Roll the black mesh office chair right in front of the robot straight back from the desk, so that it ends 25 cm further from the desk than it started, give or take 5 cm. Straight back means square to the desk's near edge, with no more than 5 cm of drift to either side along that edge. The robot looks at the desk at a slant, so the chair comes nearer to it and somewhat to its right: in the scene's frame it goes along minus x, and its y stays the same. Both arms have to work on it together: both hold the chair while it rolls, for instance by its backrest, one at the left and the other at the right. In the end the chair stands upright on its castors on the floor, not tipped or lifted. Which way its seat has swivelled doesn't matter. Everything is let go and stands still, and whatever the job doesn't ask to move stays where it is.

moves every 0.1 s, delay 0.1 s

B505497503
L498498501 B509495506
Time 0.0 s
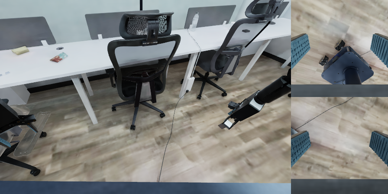C545 R598631340496597524574486566085 L375627311503600500572498570086 E500545

L498498501 B513492508
L499499501 B516490509
L499499501 B516490510
L498499501 B516490511
B516490511
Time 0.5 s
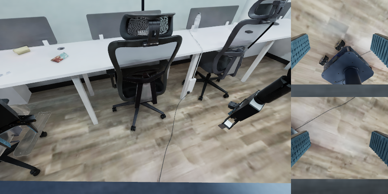C545 R599632341496597524574486566085 L375628312503600500571498570086 E500545

B516490511
B517490511
B517490511
B517490510
B516490511
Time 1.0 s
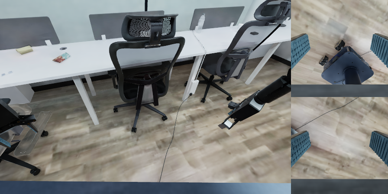C545 R606630338496597524574486566085 L382626310503600500572498570086 E500545

B516490511
B516490510
B516490511
B516489511
B516489511
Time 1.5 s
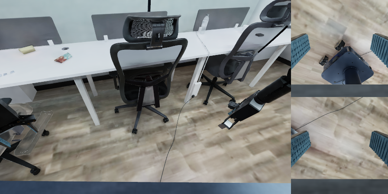C545 R601633341496597524573486567085 L377629311503600500571498571086 E500545

B516489511
B517490511
B517490510
B517490510
B516490510
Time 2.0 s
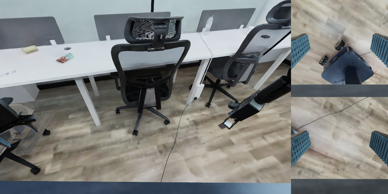C544 R600631343496597524574486566085 L376627315503600500572498570086 E500545

B516490511
B516490511
B516490511
B516490511
B516490510
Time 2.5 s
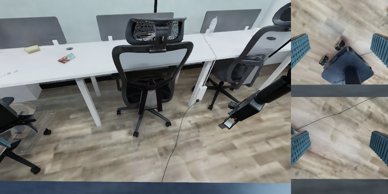C545 R601632342496597524574486566085 L377628314503600500572498570086 E500545

B516490511
B516490511
B516489511
B516489511
B517489511
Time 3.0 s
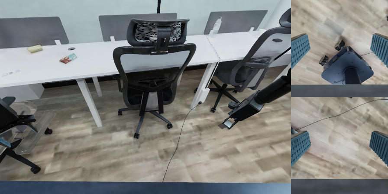C545 R600632342496597524574486566085 L376628313503600500571498570086 E500545

B517490510
B517490510
B516490511
B516490511
B516490511
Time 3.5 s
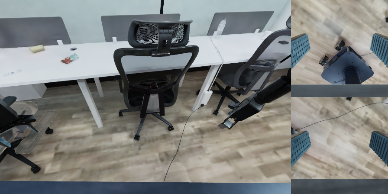C545 R599632342496597524573486567085 L375628309503600500570498571086 E500545

B516490511
B516490510
B516490511
B516490510
B516489510
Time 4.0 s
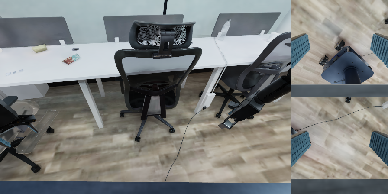C544 R600630344496597524573486567085 L377626314503600500571498571086 E500545

B516489511
B516489511
B516490511
B516490511
B516490511
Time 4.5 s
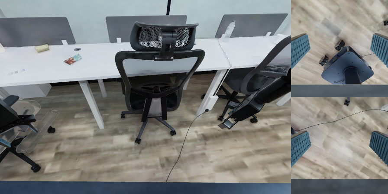C545 R601633343496597524573486566085 L377629313503600500571498570086 E500545

B512492508
B508495504
hold
hold
hold
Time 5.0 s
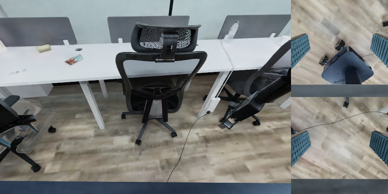C545 R601633340496597524574486565085 L376629313503600500572498569086 E500545

hold
L502499504501499499500
L508496515502497497500
L516491529503493495500
L525486543505490492500
L534481554506488490500
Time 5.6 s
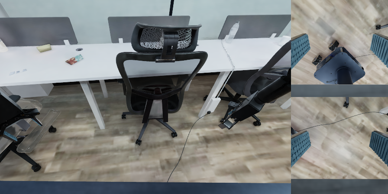C545 R601633340496597524574486565085 L381627322508600505565491575086 E500545

L543475563506485487500
L551469569506484484500
L559463572505483483500
L566457573504482481500
L571453571503481480500
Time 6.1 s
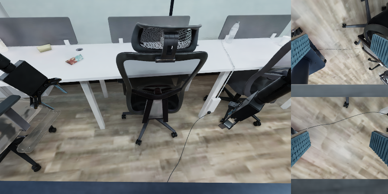C545 R601633340496597524574486565085 L406611357531593520533469589086 E500545

L573451566501482479500
L574450560500483479500
L571451553499484479500
L566453545498486481500
L558458537497488483500
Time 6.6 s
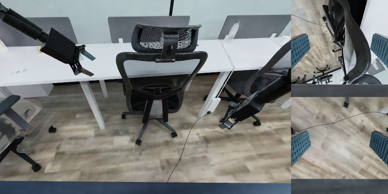C545 R601633340496597524574486565085 L443586389555576535488466593086 E500545

L549466528497491486500
L536475519498494489500
L521485510499497494500
L508494504
L502499501
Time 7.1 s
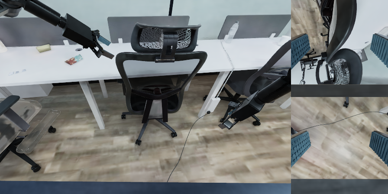C545 R601633340496597524574486565085 L462572400564566540470474592086 E500545

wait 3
R500499501500501501500
R499498503500504502500
R498497506499508504500
R497495510498512506500
R496493514498515508500
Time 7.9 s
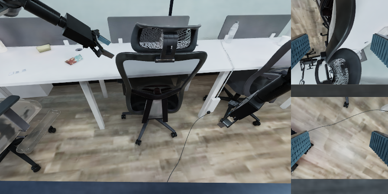C545 R600633341495597524580490559085 L462572400564566540470474592086 E500545

R494491517498518510500
R493488519497521512500
R492486522496523514500
R491484525496526515500
R491481527495528516500
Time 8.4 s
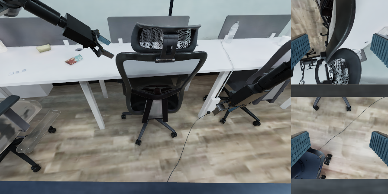C545 R597627351483596522596512523085 L462572400564566540470474592086 E500545

R490478529494528517500
R490476531494529517500
R490473532493530518500
R491470533492530519500
R491468535491529520500
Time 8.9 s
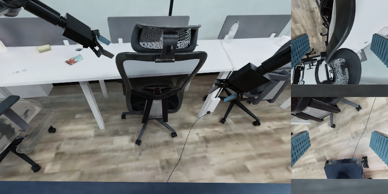C545 R592615367466590526585541467085 L462572400564566540470474592086 E500545

R492467535491529520500
R493466534491528520500
R494464534491527520500
R495464533490525520500
R497464531490523520500
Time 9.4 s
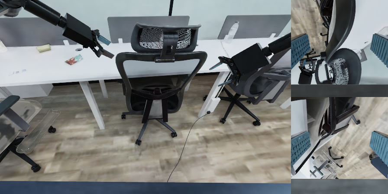C545 R589597385449579533535555424085 L462572400564566540470474592086 E500545

R498465528491522519500
R499467526492520518500
R500470523492517516500
R501473520493514514500
R501476517494512512500
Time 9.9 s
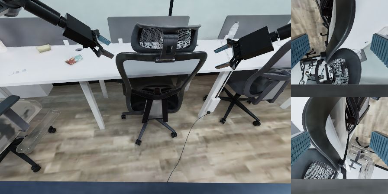C545 R589579400439566543484543411085 L462572400564566540470474592086 E500545

R501481513495510510500
R500486509497507508500
R501492506499503505500
R501496503
hold
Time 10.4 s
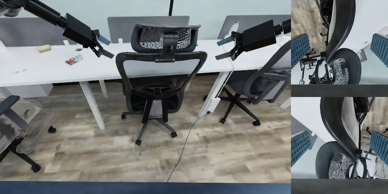C545 R589572404436561547470536412085 L462572400564566540470474592086 E500545

hold
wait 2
R497503503 L503504502
R494507506 L507508504
R492509508499500499500 L509511504500499500500
R493508507 L508510504
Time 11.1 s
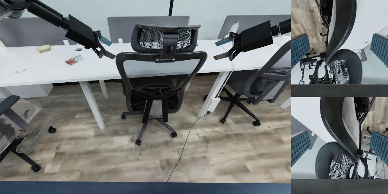C545 R588574406436561547470536412085 L464573401564566540469474591086 E500545

R492508506 L507509505
R492509507 L508509505
R491509507 L509510505
R491509507 L509510505
R492508507 L509510505
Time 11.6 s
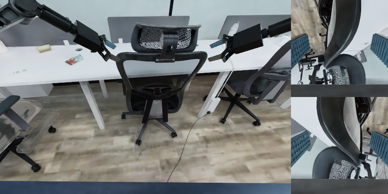C545 R584578409436562546470535411085 L468578404564566540469474591086 E500545

R494506505 L507508504
R494506504 L506507504
R494506505 L506507504
R494506505 L506507504
R494505504 L506505504
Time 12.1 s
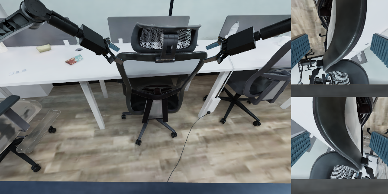C545 R580582412436562546470535411085 L472583406564566540469474591086 E500545

R494505503 L505505503
R495504503 L505505503
R496504503 L504504503
R497503503 L504504502
R497503502 L503503502500499500500
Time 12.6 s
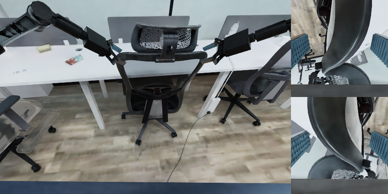C545 R578584414436562546470535411085 L474585407564566540469474591086 E500545

R497503502 L503503502
R497503502 L503503502
R497502502 L502503502
R498502502500500500493 L502502502500500500493
R498502502500500500493 L502502501500500500493
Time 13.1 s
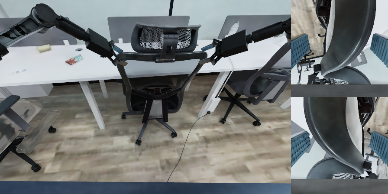C545 R577585415436562546470535411085 L476586408563566541468474591085 E500545

R498501501500500500486 L502502501500500500486
R498501501500500500486 L502502501500500500486
R499501501500500500488 L501501501500500500488
R499502501500500500495 L501501501
R499502501 L502502501
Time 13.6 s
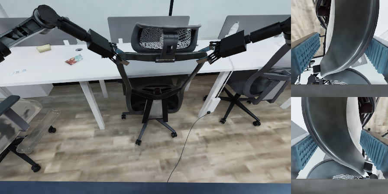C545 R576586416436562546470535411062 L477587409563566541468474591062 E500545

R498502501 L502502501
R498501501 L501501501
R499501501 L501501501
R499501501500500500493 L502502501500500500493
R499501501500500500493 L502501501500500500493
